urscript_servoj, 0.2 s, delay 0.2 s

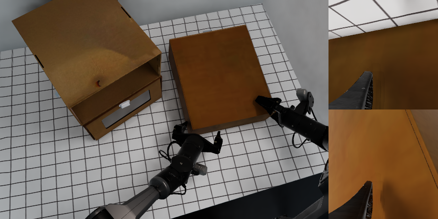R joints -42 110 -47 91 62 -76, 380 -391 90, 77 46 -44, -15 -54 -83, 100. L joints -63 127 -88 76 15 82, 349 -170 67, 61 -51 -61, 55 82 -14, 100. Camera 85 11 968, 37 -8 -92, -22 -98 0
servoj([-0.7294, 1.9183, -0.8137, 1.5816, 1.0837, -1.3250]) # right
rq_move(0) # right
servoj([-1.0914, 2.2145, -1.5344, 1.3307, 0.2608, 1.4296]) # left
rq_move(0) # left

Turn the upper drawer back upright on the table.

servoj([-0.7080, 1.6928, -0.7807, 1.5344, 1.1250, -1.1138]) # right
servoj([-1.1528, 2.1102, -1.5329, 1.2791, 0.2399, 1.4968]) # left
rq_move(1) # left
